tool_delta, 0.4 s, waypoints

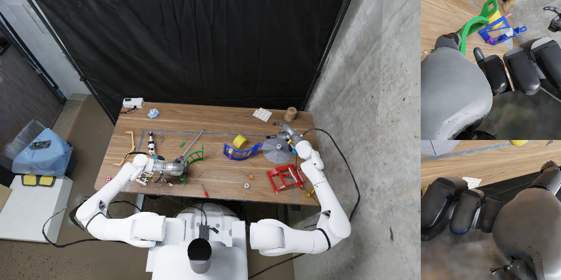R 367 1109 713, -52 84 17, -48 -12 -87, 96, tips -85 -111 228, -84 -225 226, -31 -138 134, -12 -143 127, 7 -146 125. L -146 1233 593, 41 34 85, 90 0 -43, 28, tips -52 152 220, -52 189 220, -18 147 127, 0 153 117, 17 159 112. Camera 1378, 1 86 51, 100 -1 0

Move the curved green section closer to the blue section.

R500500500500500500500t500500500 L486500515500500500503i500500500
